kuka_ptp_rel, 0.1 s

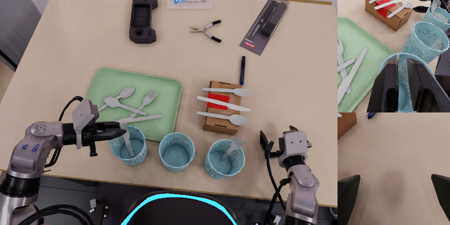R joints -8 -35 -16 -1 15 24 27, 336 -279 37, 90 15 -40, 24 -95 18, 82. L joints -14 65 17 -15 -52 48 -62, 253 153 147, 33 -85 -40, -84 -46 28, 12. Camera 96 15 669, 38 5 -92, 12 -99 0

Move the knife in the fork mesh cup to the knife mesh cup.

L: PTP_REL {A1 0.00, A2 0.25, A3 0.26, A4 0.12, A5 -0.09, A6 0.17, A7 -0.22}
L: GRIP(13.2)
